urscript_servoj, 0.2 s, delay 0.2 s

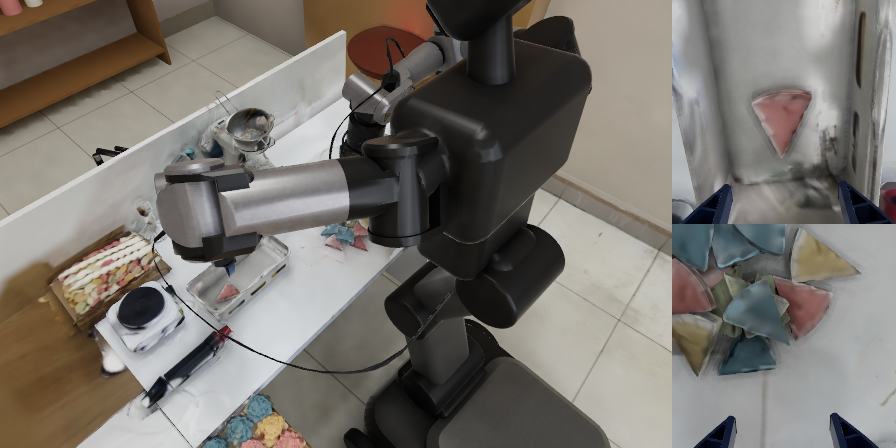R joints -71 -35 75 -109 120 -85 84, 308 -31 128, 11 4 -99, 99 10 12, 45. L joints -71 85 -93 -96 -88 -54 -31, 339 389 122, -1 0 -100, -100 -7 1, 50. Camera -276 610 1011, 45 -44 -77, -70 -72 0
servoj([-1.2461, -0.6114, 1.3043, -1.9029, 2.1001, -1.4795, 1.4704]) # right
rq_move(142) # right
servoj([-1.2346, 1.4847, -1.6241, -1.6716, -1.5296, -0.9373, -0.5375]) # left
rq_move(129) # left

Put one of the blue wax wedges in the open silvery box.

servoj([-1.3314, -0.5328, 1.3665, -1.7706, 1.9820, -1.4294, 1.3657]) # right
rq_move(144) # right
